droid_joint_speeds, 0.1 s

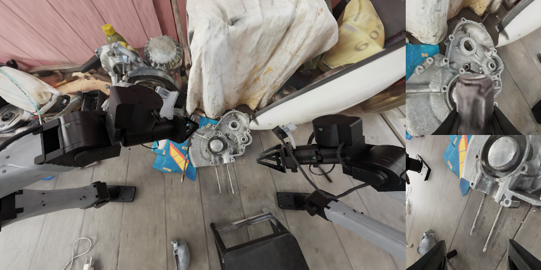R joints 33 62 52 -44 -41 19, 160 -197 207, 0 79 -61, 47 -54 -70, 51. L joints -58 91 88 -37 -1 -42, 247 49 277, 42 -64 -65, -39 -77 51, 26. Camera 92 3 612, 34 3 -94, 3 -100 -2

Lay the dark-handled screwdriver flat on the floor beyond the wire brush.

[0.53, 0.10, -0.02, 0.68, 0.25, 0.67, 0.47, -0.22, -0.10, -0.53, 0.71, -0.14, -0.46, 1.00]
